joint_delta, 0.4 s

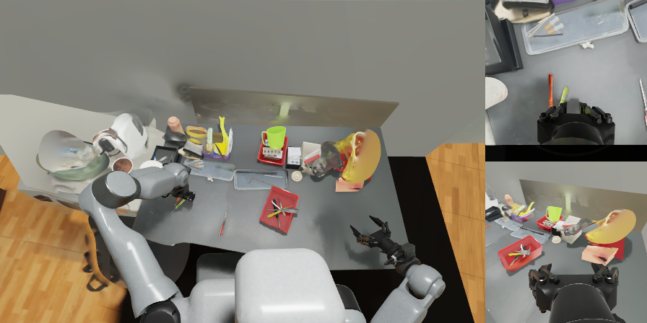R joints 84 -73 -86 116 3 -30 -80, 299 -448 196, 74 32 -59, 39 -92 0, 89. L joints 136 62 -53 -85 -127 34 -4, 457 251 32, 0 -4 -100, -44 -90 3, 28. Camera 50 31 1386, 40 -2 -92, -3 -100 1

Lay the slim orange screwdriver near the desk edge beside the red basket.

L488512546568531511582501
